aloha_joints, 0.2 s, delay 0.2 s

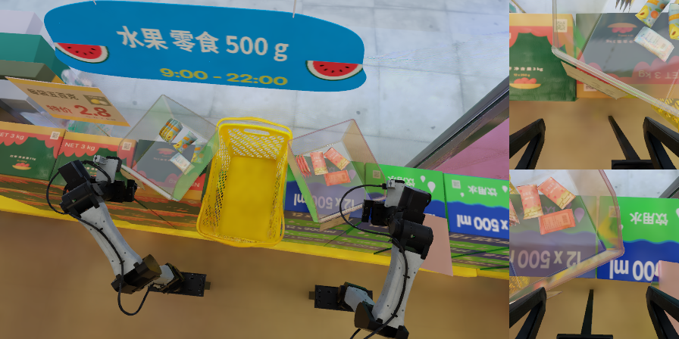R joints -12 76 98 -83 -7 -11, 276 -348 423, 50 2 -87, 2 -100 -1, 98. L joints 40 89 110 -88 17 37, 274 474 417, 47 0 -88, -1 -100 -1, 98. Camera 0 4 1408, 35 4 -94, 9 -100 -1
[0.699, 1.557, 1.915, -1.534, 0.302, 0.643, 1.00, -0.207, 1.331, 1.718, -1.449, -0.124, -0.194, 1.00]

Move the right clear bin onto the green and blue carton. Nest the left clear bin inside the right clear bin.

[0.848, 1.619, 1.855, -1.335, 0.735, 0.833, 1.00, -0.446, 1.231, 1.488, -1.119, -0.513, -0.420, 1.00]
